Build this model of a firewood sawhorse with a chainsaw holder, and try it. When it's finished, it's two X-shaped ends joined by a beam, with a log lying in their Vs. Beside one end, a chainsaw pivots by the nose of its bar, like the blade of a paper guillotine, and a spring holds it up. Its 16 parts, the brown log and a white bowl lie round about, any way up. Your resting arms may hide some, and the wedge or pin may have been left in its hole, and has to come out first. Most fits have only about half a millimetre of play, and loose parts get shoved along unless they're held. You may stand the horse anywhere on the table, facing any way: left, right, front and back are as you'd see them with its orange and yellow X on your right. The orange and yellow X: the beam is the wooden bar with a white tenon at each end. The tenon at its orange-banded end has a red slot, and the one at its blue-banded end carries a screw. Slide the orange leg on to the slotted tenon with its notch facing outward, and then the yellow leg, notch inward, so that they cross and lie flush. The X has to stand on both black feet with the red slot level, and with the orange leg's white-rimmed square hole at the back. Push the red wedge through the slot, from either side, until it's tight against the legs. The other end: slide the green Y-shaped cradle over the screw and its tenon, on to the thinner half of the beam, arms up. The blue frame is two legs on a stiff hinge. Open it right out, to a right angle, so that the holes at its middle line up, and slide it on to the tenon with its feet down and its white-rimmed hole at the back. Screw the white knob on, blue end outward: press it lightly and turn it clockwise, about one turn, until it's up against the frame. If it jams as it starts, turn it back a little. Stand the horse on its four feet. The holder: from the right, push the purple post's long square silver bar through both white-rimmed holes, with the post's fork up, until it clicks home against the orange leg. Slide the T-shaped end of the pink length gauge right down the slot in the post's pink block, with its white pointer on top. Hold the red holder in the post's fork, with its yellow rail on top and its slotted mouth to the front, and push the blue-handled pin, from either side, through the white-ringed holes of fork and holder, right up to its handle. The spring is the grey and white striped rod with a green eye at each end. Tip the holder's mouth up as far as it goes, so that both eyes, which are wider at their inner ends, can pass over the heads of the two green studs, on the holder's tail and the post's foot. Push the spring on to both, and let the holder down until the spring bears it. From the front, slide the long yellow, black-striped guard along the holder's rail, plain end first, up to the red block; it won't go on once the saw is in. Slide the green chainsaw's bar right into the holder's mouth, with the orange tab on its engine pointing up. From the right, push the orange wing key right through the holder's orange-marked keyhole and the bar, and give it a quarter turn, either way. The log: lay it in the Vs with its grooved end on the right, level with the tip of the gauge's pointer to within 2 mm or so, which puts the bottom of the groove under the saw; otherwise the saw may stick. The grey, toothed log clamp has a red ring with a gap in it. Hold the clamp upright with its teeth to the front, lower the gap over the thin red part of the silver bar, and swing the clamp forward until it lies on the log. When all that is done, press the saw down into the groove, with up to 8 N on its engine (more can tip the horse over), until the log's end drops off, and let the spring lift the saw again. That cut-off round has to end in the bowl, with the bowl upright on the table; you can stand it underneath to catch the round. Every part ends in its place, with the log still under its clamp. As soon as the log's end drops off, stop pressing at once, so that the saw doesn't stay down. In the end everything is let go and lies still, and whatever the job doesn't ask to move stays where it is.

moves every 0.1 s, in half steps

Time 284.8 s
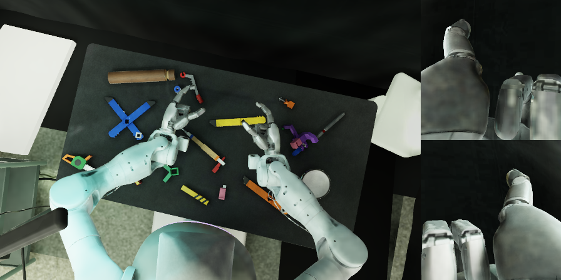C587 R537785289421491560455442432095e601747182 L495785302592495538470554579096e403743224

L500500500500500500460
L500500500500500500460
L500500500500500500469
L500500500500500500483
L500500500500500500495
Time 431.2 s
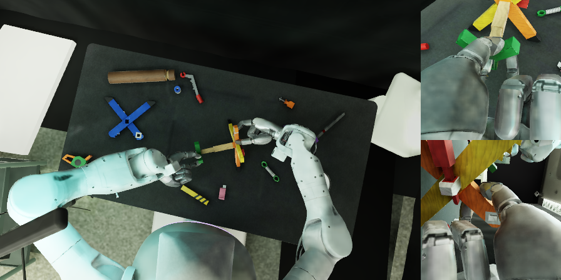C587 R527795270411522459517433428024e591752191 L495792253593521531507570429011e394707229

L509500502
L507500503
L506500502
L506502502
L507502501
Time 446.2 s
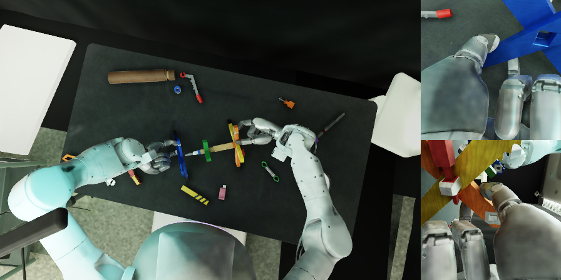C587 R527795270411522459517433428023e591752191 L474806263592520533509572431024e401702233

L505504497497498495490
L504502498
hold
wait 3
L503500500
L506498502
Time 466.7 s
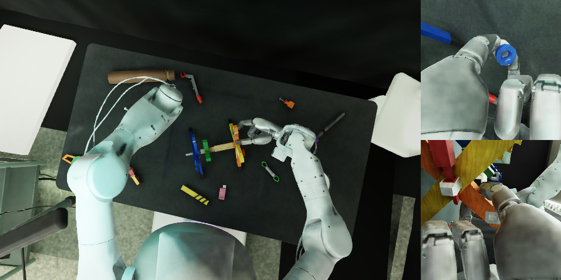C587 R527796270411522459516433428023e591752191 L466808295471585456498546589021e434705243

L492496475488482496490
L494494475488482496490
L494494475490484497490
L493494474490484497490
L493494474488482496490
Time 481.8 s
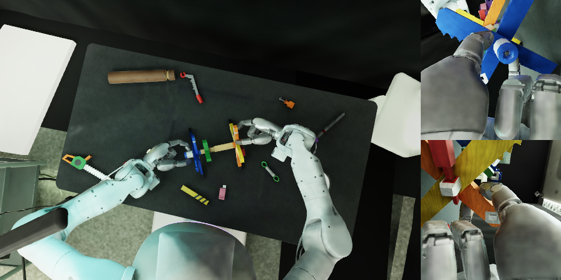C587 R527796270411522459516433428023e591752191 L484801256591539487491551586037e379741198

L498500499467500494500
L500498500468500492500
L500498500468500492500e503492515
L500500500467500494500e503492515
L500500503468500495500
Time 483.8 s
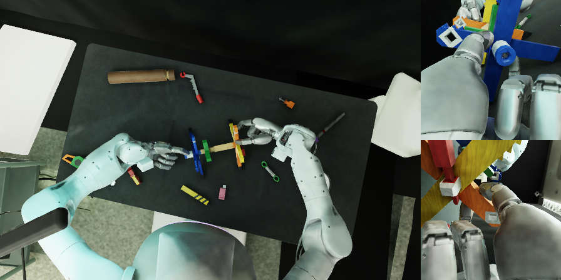C587 R527796270411522459516433428023e591752191 L483800255595481475513596475037e388737215

L502498501467500494500e531450561
L500498503469500493500
L502496504469500493500
L502498501484502497500
L502496504
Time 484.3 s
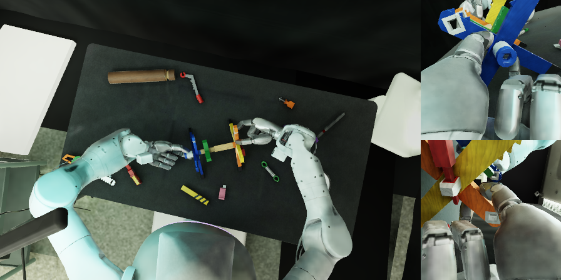C587 R527796270411522459516433428023e591752191 L484799256594471480517587454037e397726228

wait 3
L501502498
L501504498500500497500
L500504500500500497461
L500502500500500500461e508492509
L500500500500500500484e507490508
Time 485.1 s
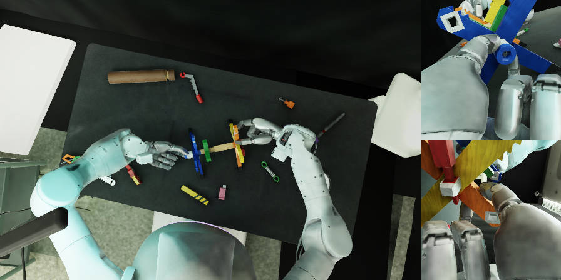C587 R527796270411522459517433428023e591752191 L483800256593471480517587454020e398726229

L500498500500500500484
L501500498500500500484
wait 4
L500500500515500504490
L500500500531500507490
L500500503533500506490
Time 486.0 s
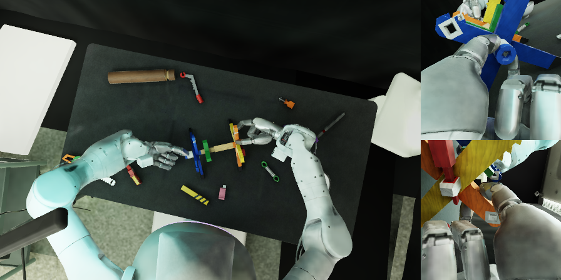C587 R527796270411522459516433428023e591752191 L484800255594476477515592464020e397724229

L500500503533500506490e498470506
L500500503535500508490e496470505
L500500500500500500490
L500500500500500500490
L501500498513502503490
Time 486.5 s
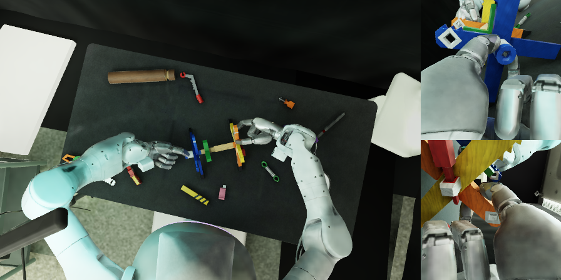C587 R527795271411522459516433428023e591752191 L484800255595484472512598482020e397720230

L497498500
hold
hold
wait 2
L500500500498500499524
L500500500498500499524
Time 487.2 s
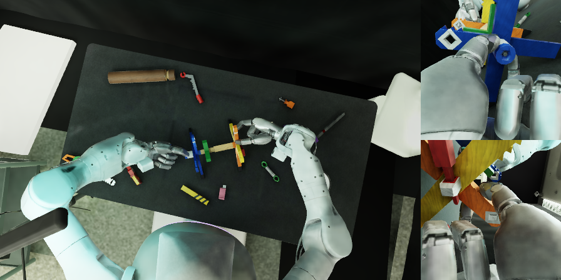C587 R527795270411522459517433428023e591752191 L483800255595484472511598484028e396719229

L500500500500500500515
hold
hold
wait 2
L500500500492506501500
L500500500484514500500
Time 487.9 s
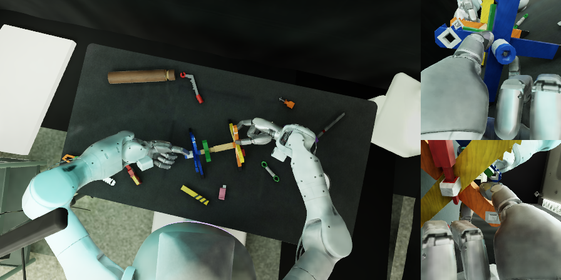C587 R527795270411522459517433428023e591752191 L483800255594483469510597479037e398720230

L503500500483516499500
L503500500483516499500
L503500500484516497500e547500528
L501500498483516496500e554500528
L501500498490510500500
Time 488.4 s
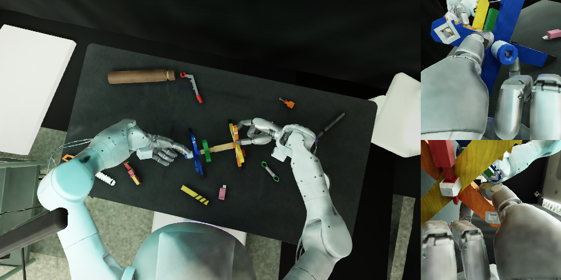C587 R527795270411522459517433428023e591752191 L483800255588476459508593463037e408721236

hold
hold
hold
L500500500500500500461
L500502500501502498461
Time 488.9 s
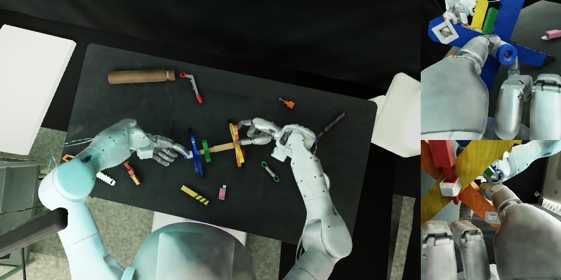C587 R527795270411522459517433428023e591752191 L484800255588476459508592463020e408721236

L500500500501502498484
L500500500500500500484e512492507
L500500500500500500484e512492507
hold
hold
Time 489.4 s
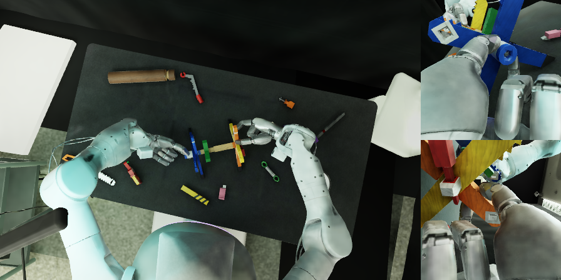C587 R527795270411522459517433428023e591752191 L484800255588476458508592463020e410719237

hold
L500500500515500504490
L500500500531500507490
L499500502533500506490
L499500502533500506490e494462501
L500500500535500508490e494462501
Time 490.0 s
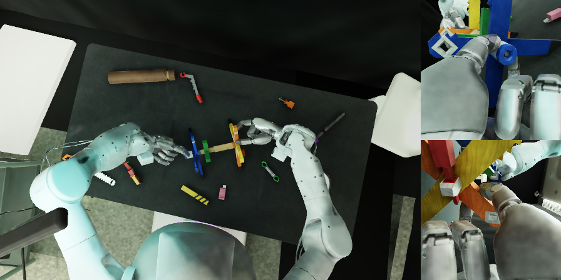C587 R527795270411522459517433428023e591752191 L484800255588493454502599490020e407712237

L502500501534500509490
L500500503533498506490
L499500502533500506490
L499500502534500509490
L500500500500500500490
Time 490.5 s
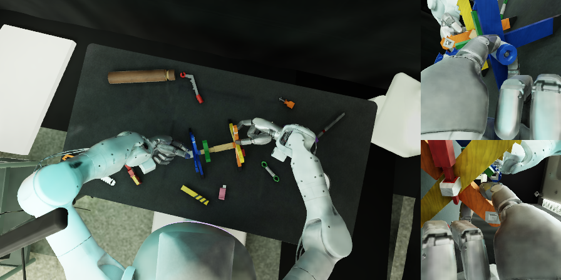C587 R527795270411522459517433428023e591752191 L484801256588512454496598517020e404706235

L500500500500500500490
L501502498510500503490
hold
hold
hold
L500500500509500502490
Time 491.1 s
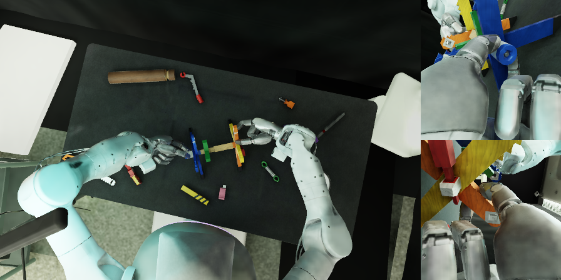C587 R527796270411522459517433428023e591752191 L484801255588514455495598520020e404705235

L500500500517500504490
L500500500520500503490
L500500500520500503490
L500500500519500505490
L500500500519500505490
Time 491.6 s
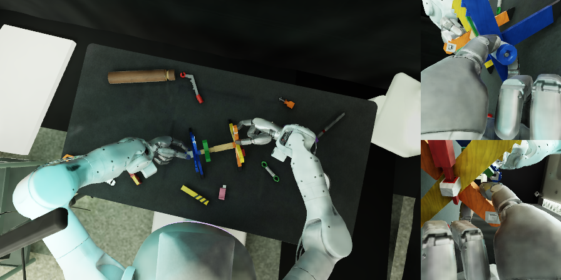C587 R527796270411522459517433428023e591752191 L484801255587524458492593536020e403703234

L499500502519500505490
L499500502519500505490
L500500500520500503490
L500500500519500502490
L500500500517500504490
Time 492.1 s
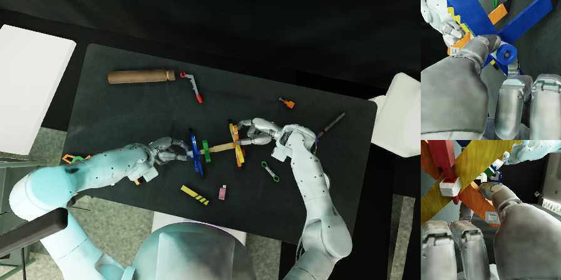C587 R527795270411522459517433428023e591752191 L484801256586536464488583554020e402701233

L500500500519500505490
L500500500500500500490
L500500500500500500490
L500500500506500502490
hold
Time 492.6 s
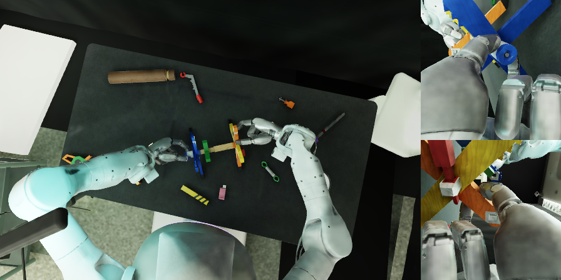C587 R527796270411522459517433428023e591752191 L484801256586539467486580558020e402701233

hold
hold
L500500500509500502490
L500500500516500503490
L500500500516500503490
L500500500517500504490
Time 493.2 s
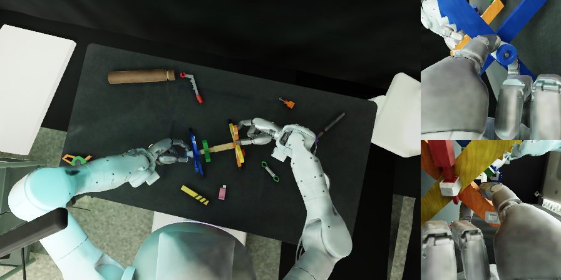C587 R527795270411522459517433428023e591752191 L484801256585544471484573567020e401701233

L500500500517500504490
L500500500516500503490
L500500500517502504490
L502500501517502504490
L502500501517500504490
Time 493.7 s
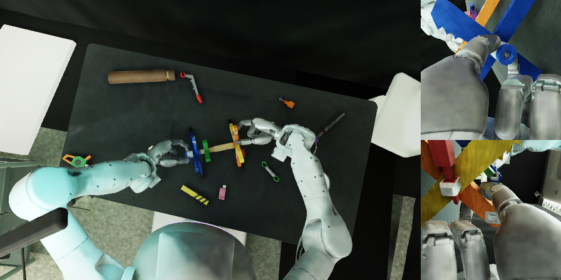C587 R527795270411522459517433428023e591752191 L484801256583551478483562577020e402701234

L500500500500500500490
L500500500500500500490
hold
hold
hold
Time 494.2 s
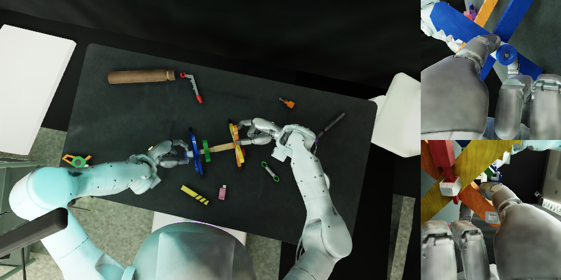C587 R527796270411522459517433428023e591752191 L484801256583552480482559578020e402701234

hold
L500500500500500500520
L500500500500500500520
L500500500500500500513
hold
hold
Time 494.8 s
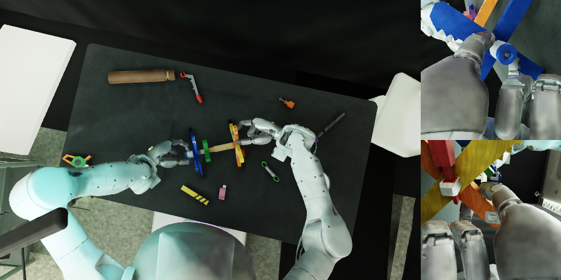C587 R527796270411522459517433428023e591752191 L484801256583552480482559579033e402700233

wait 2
L489462520498498496510
L480424541493494492510
L492434542490490487500
L508456532488488480500
L506480518493492487500
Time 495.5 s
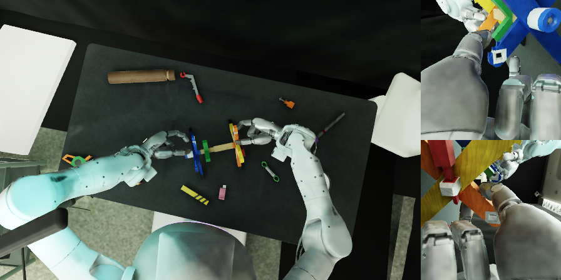C587 R527796270411522459517433428023e591752191 L483788264589542482484566573042e396695229

L501498508497496495500
L502504507495498496500
L503504505497498495500
L503504505
L502504507498498496500
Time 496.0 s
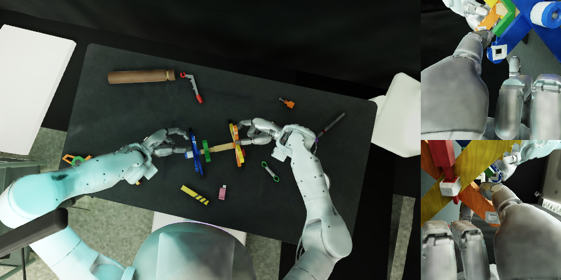C587 R527796270411522459517433428023e591752191 L483789266591538483485569571042e396697229

L502502507497498495500
hold
hold
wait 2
L504502501
L509502502
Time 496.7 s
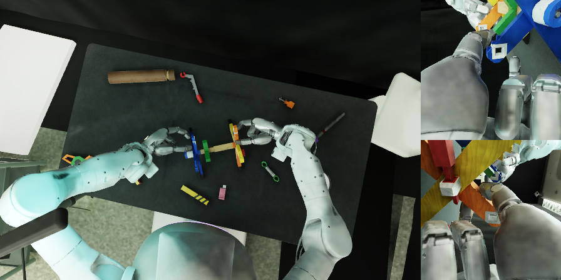C587 R527796270411522459517433428023e591752191 L484789267592535483486570570042e396699230

L509502502
L507502501500498500500
L507502501
L507502501
L504502501
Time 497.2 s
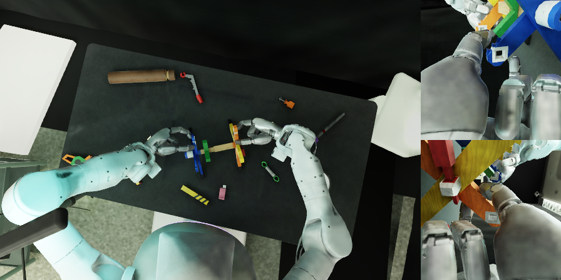C587 R527796270411522459517433428023e591752191 L486789267592535484486570570042e398699231

L504502501
L506502502
L507502503
L507502501
L507502501
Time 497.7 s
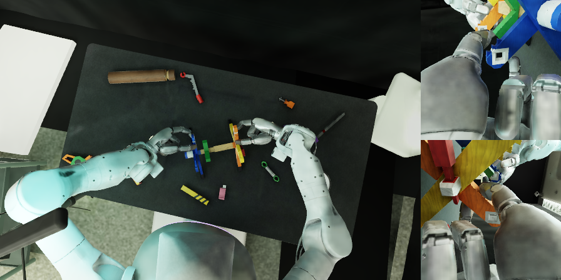C587 R527796270411522459517433428023e591752191 L488790267592535484486570570042e399700232

L506502502
L506502502
L504502501
L502500501499500502460
L500500500499500502460
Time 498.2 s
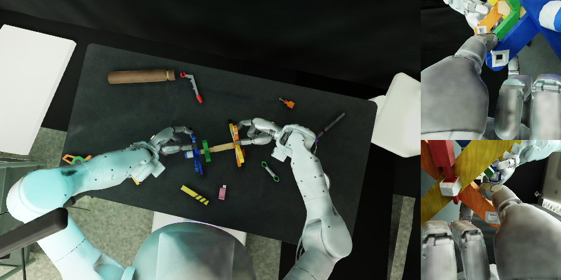C587 R527795270411522459517433428023e591752191 L489790268592535484485570569027e400700232

L500500500500500500477
L500500500500500500477
L500500500500500500477
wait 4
R490498497500504500490 L490496502500504500490
R478494492500510500490 L478494505500508500490
R481492492499510502490 L478492505500510500490
R481496492499508502490 L479494507500510500490
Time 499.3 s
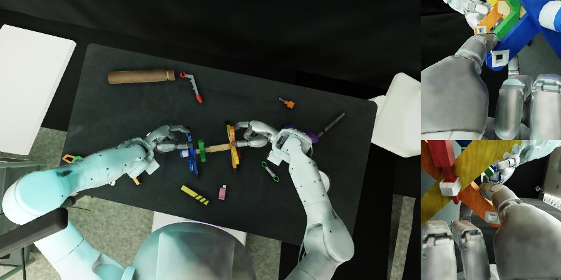C587 R523795269409521464513432427023e593753188 L486789268591535479489571570027e399699231

R475498493500510500490 L477498507500510500490
R479500494500510500490 L479500504500508500490
R481500492500510500490 L481498505501508498490
R476500491500510500490 L477498507501512498490
R479500494500508500490 L481500505500510500490
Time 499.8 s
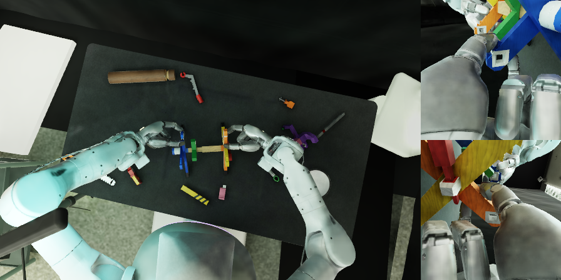C587 R516795267406522473505433426023e594755183 L479789270589535470496571571027e397698230

R479500494500508500490 L482500503500508500490
R478498492499510502490 L479498507498510499490
R481498492499510502490 L482498506498510499490
R482500493500508500490 L485498503501508498490
R482500493500508500490 L485500503500508500490
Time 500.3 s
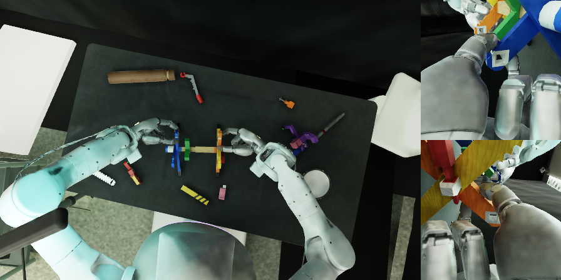C587 R511794265404522481499432426023e595757180 L474789271586535463502571570027e397698230

R482500493500508500490 L485500503500508500490
R487500494 L488498503
R487500494500504500490 L490498502500504500490
R485500496500506500490 L489498504500506500490
R488500496500506500490 L490500502500506500490
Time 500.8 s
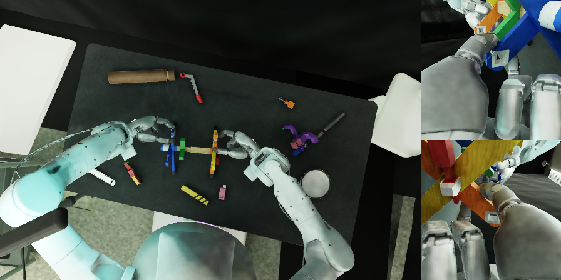C587 R507794264403522487495432426023e594758178 L470789272584535458505571570027e397698230

R490500497 L492500501501506498490
R490500497500504500490 L492500501e489510494
R490500497 L493500502500504500490e488510493
R494500498 L496498502
R494502498500502500490 L496500502
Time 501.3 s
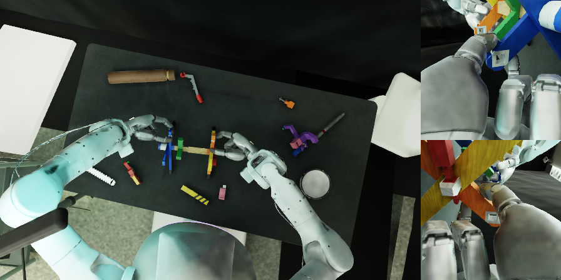C587 R505794264403522489493433427023e594759177 L468789273582535455508571570027e396699229

R493502497 L494502501500502500490
R493502497500504500490e503494503 L494502501500504500490
R493502497e505494504 L494502501
R494502498 L496500502498502499490
R494502498500502500490 L496500502498504499490
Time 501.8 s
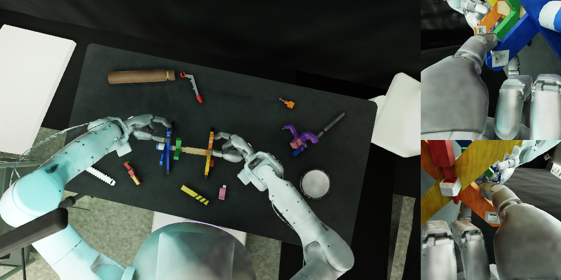C587 R503795263403522492491433427023e594758177 L467790273581535453510571570027e396700230

R493502497500504500490 L494502501e491512495
R493504497 L494502501500504500490e488514493
R493504497500504500490 L494502501
R493504497 L494502501
R496502499 L497502500
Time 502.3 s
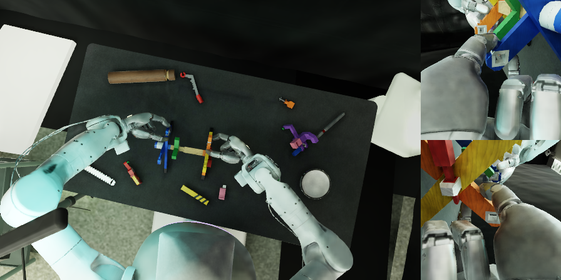C587 R502795262403522495489433427023e594759176 L466790274580535451511571570027e395702229

hold
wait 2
R498500499500500500520
R498500499500500500520
R500500500500500500514
hold
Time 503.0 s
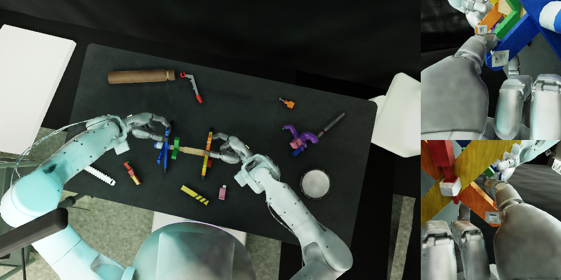C587 R501796262403522495489433427037e594759176 L466790274580535451512571570027e395702229

hold
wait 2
R511498499
R523496500
R527494501
R527494501499502502500
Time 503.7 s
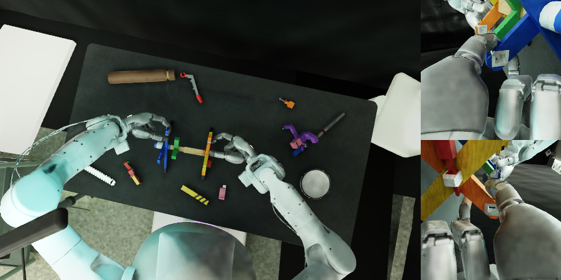C587 R506795262403522495489432427037e596758175 L466790274580535451512571570027e395702229

R527494501496508505500
R526494500495510509500
R527496501493514512500
R527496501492518514500
R527496498492520514500
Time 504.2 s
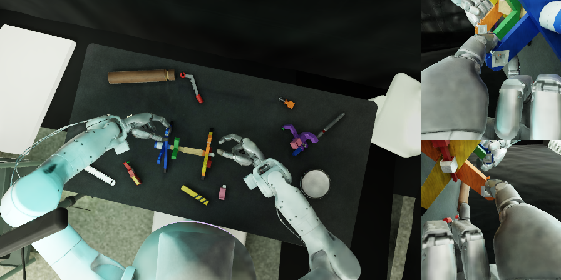C587 R513793263401512507487427433037e599757169 L466790274580535451512571570027e395702229

R527496498492520514500
R528496500492520514500
R528496500492520514500
R527498498490520515500
R527498498490520515500
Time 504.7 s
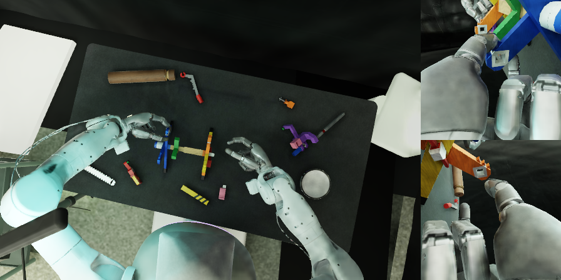C587 R520792263403501523486420442037e600757163 L466790274580535451512571570027e395702229

R528496500492520514500
R527496501492520514500
R526496500492520514500
R527496498492520514500
R528498500490520515500
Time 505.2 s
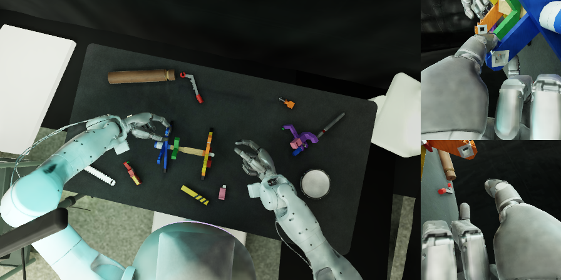C587 R527791263410490542487414451037e601756156 L466790274580535451512571569027e395702229

R528498500490520515500
R527498498492520514500
R527498498492520514500
R527498498492520517500
R528500500493520515500
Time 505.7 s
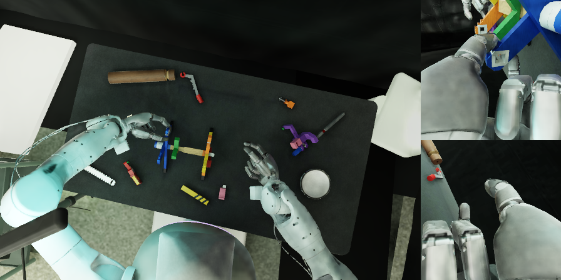C587 R535790263423481561492408462037e601756150 L466790274580535451512571569027e395702229

R527502501492520514500
R526500500490520515500
R526502500490520515500
R526504500492520514500
R527504498492520514500e499500489
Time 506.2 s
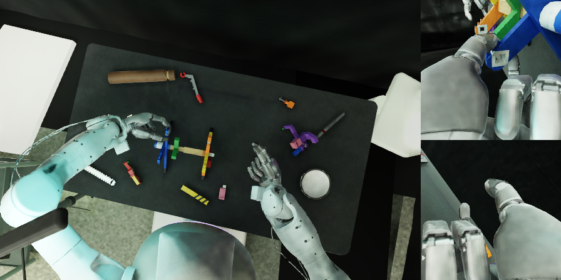C587 R542791263439478576499404471037e600758146 L466790274580534451512571569027e395702229

R527504498490520515500e498500490
R526506500492520514500
R524506499492520514500
R524508499490520515500
R526510500492520514500
